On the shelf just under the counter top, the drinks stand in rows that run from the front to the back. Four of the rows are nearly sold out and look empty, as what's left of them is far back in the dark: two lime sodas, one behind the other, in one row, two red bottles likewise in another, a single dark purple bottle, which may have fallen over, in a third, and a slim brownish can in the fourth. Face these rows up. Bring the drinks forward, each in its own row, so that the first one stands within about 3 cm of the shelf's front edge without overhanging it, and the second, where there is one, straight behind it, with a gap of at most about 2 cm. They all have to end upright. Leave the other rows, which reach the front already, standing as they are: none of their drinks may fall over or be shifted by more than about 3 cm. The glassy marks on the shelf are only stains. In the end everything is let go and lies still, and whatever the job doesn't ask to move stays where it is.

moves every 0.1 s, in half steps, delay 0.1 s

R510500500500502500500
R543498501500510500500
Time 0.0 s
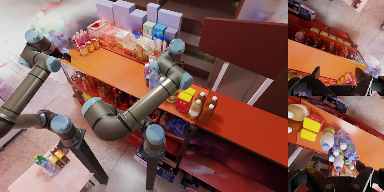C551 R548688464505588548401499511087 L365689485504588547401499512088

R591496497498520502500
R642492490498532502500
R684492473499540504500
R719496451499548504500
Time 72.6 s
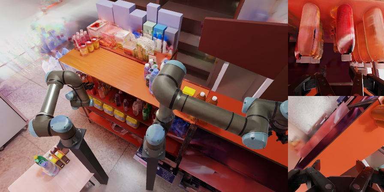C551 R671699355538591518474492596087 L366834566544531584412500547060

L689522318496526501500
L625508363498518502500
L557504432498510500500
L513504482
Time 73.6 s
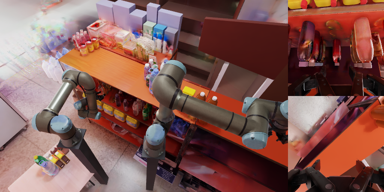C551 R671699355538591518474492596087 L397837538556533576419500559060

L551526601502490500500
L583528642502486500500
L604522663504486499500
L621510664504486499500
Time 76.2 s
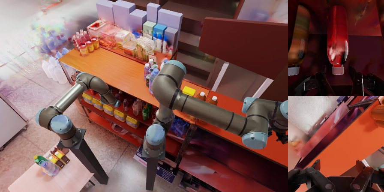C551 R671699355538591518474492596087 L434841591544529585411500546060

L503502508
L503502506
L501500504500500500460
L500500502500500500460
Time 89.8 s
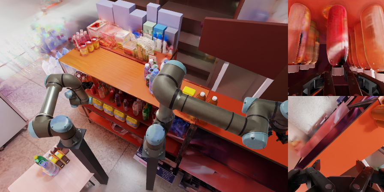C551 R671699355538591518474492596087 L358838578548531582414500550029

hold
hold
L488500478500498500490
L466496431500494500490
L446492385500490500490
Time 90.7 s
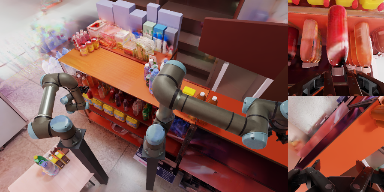C551 R671699355538591518474492596087 L350837560543531585411500545029

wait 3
L525502492
L586508467498504500490
L661512430498508500490
L705510393498512500490
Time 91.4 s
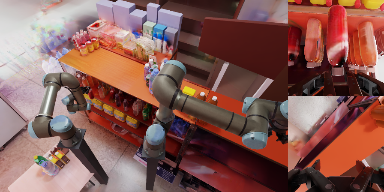C551 R671699355538591518474492596087 L359837557544531584411500546029

L702498373500510500490
L662486380500510500490
L603486412500506500490
L546494458
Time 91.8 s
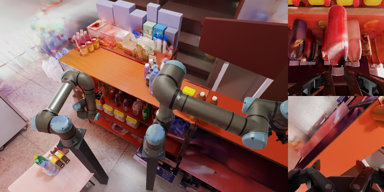C551 R671699355538591518474492596087 L391836537549531581414500552029

L512502486
hold
L499504496
L500502498
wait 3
L523508527
L570514578500496500490
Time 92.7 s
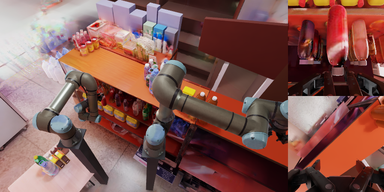C551 R671699355538591518474492596087 L395835534550531581415500552029

L594514600
L568504568
L522498523
L502496502
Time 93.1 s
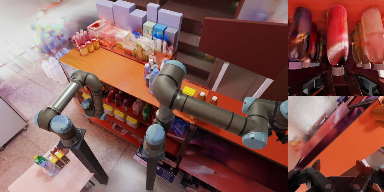C551 R671699355538591518474492596087 L407838546548531582414500551029

L502496502
L502496502
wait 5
L503508508
L506518513
L507522515
L501520506
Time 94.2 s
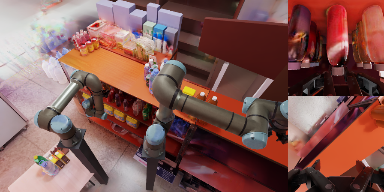C551 R671699355538591518474492596087 L408839548548530582414500551029

L500514500
L498512498498498500540
L498508498500498500540
L500504498500498500540
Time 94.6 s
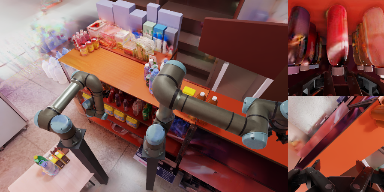C551 R671699355538591518474492596087 L408840549548531582414500550034

L500504498500500500534
L500506498498500500522
L498504498498500500510
L498504498
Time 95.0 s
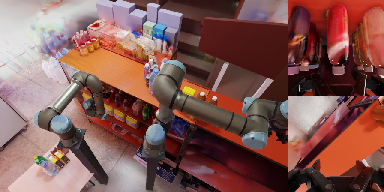C551 R671699355538591518474492596087 L408841549548530582414500550072

hold
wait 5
L495492493
L491484485
L486476478
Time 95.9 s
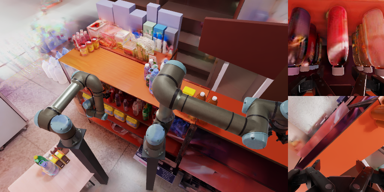C551 R671699355538591518474492596087 L407841548548531582413500550072

L488474480
L487474480
L488474480
L487474480
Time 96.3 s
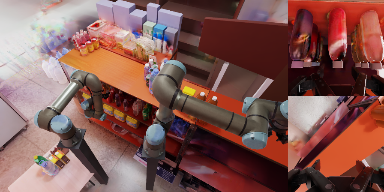C551 R671699355538591518474492596087 L405837544548531582413500550072

L489476482
L492484491
L497492496
hold
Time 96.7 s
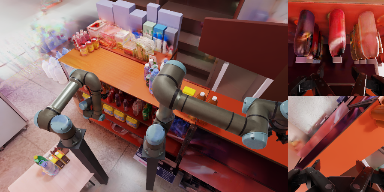C551 R671699355538591518474492596087 L403834541548531582413500550072

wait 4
L484508515
L437534547497500505500
L369566587493500507500
L303580606489500510500
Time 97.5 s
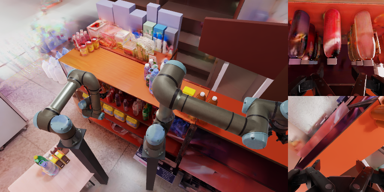C551 R671699355538591518474492596087 L397837546547532582413499550072

L267572598491500506500
L275550572492500501500
L334530540
L419512514
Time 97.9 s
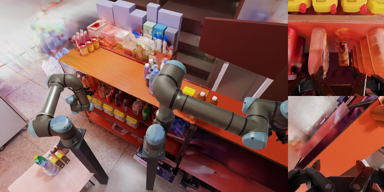C551 R671699355538591518474492596087 L359848562546538580414499550072

L478506502
L500504498
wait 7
L510506521
L530522572496500503500
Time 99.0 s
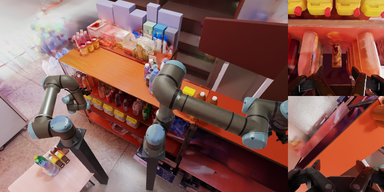C551 R671699355538591518474492596087 L352849563546538580414500550072

L561538632492500503500
L587542666489500506500
L593532657491500506500
L573518611492500503500
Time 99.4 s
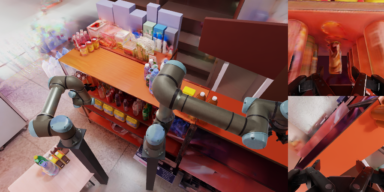C551 R671699355538591518474492596087 L363855586545543578413500550072

L537508553
L512502512
hold
hold
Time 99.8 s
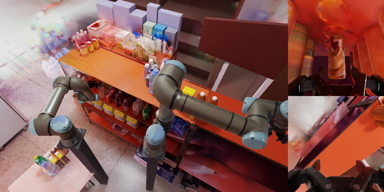C551 R671699355538591518474492596087 L370857596545546577413500550072

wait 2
L508500511
L512502520
L516504526
L514506522
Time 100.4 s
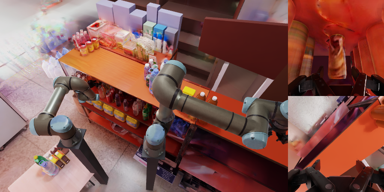C551 R671699355538591518474492596087 L371857598545545577413500550072

L513506520
L511506518
L508506513
L508504513
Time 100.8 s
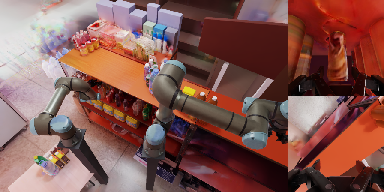C551 R671699355538591518474492596087 L374858602545545577413500550072

L506504513
L508504513
L506504511
L508504509
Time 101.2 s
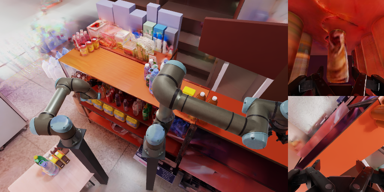C551 R671699355538591518474492596087 L375858604545545577413500550072

L505504507
L505504505
L503504506
L505502507
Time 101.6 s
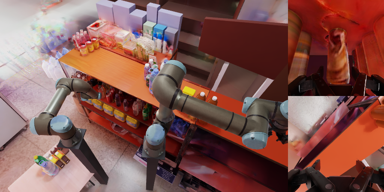C551 R671699355538591518474492596087 L376858605545545577413500550072

L503502506
L502502502500500500460
L500502500500500500460
L500502500500500500460
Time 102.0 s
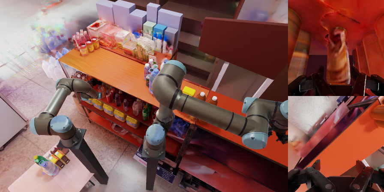C551 R671699355538591518474492596087 L376858606545545577413500550064

L500502500500500500460
L500502500500500500460
L500502500500500500460
L500502500500500500460
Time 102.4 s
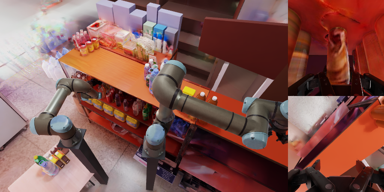C551 R671699355538591518474492596087 L376858606545545577413500550050

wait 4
L500490498
L500478498
L500478500
L501480506
L501490504
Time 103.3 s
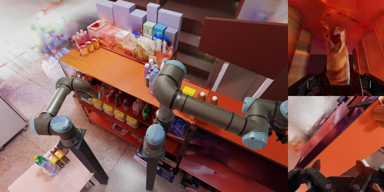C551 R671699355538591518474492596087 L376857605545546577413501550050

L501490504
L501490504
L501492504
L500496502
hold
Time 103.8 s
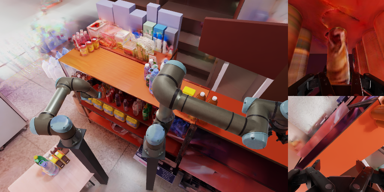C551 R671699355538591518474492596087 L376856606545545577413500550050

hold
L492498489
L471496460
L444492418
L424484387
L424476373
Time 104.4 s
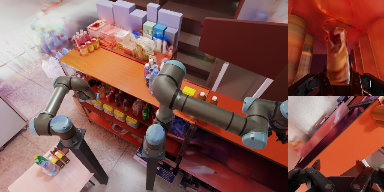C551 R671699355538591518474492596087 L370855597545545577414500550050

L436474383
L458480416
L479490461
L494498491
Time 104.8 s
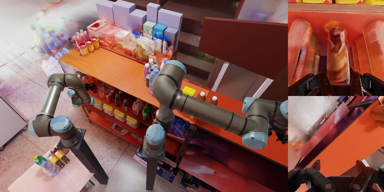C551 R671699355538591518474492596087 L361851579545545577413500550050

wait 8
L498510498
L496518501
L494522501
L496520501
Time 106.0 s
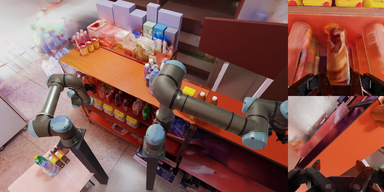C551 R671699355538591518474492596087 L360852578545545577413500550050

L498518500
L498516500
L498510500
L498510498
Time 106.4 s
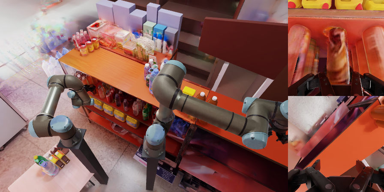C551 R671699355538591518474492596087 L359855578545545577413500550050

L500510500
L500512500
L500512500
L502508498
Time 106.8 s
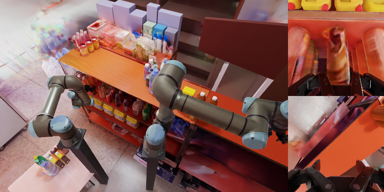C551 R671699355538591518474492596087 L359857579545545577413500550050

L502508498
L500506498
L500508500
L500506500
